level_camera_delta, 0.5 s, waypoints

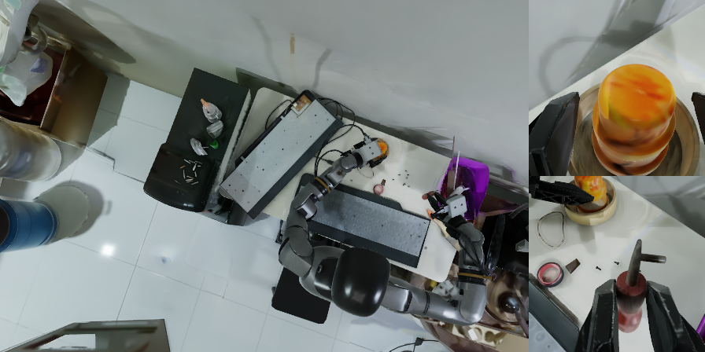R 513 1097 65, -31 60 74, 93 2 38, 15. L 385 1190 232, 83 38 41, 45 -1 -89, 63. Camera 1243, -1 99 11, 100 1 0

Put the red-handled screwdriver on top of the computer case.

R489498503502497505485 L492493494499501501501
